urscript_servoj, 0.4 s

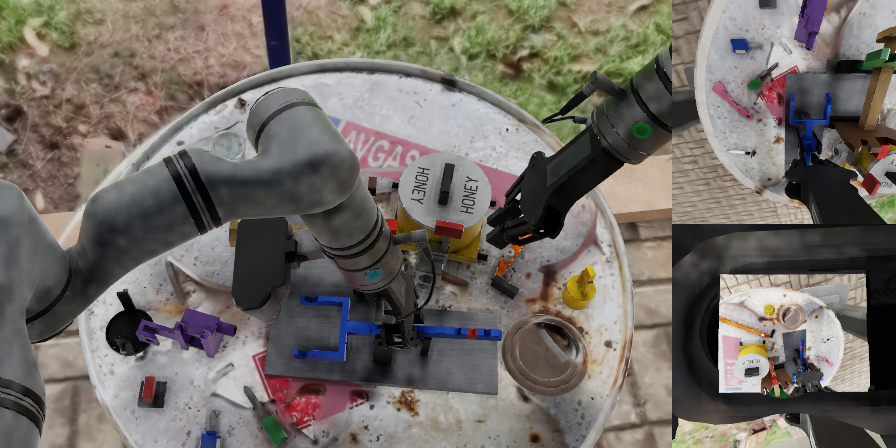R joints 79 86 -60 -37 -125 -121 298, 394 -105 204, -12 51 -85, -97 12 21, 15. L joints -79 -93 125 67 93 78 29, 353 -35 67, -2 -33 -94, 100 -4 0, 18. Camera 12 29 846, 51 2 -86, 4 -100 0
servoj([1.3797, 1.5073, -1.0427, -0.6381, -2.1841, -2.1117, 5.2015]) # right
rq_move(198) # right
servoj([-1.3826, -1.6275, 2.1829, 1.1619, 1.6288, 1.3689, 0.5051]) # left
rq_move(186) # left

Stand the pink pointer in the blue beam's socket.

rq_move(196) # right
servoj([-1.4131, -1.5378, 2.1614, 1.2988, 1.5969, 1.4634, 0.2664]) # left
rq_move(149) # left
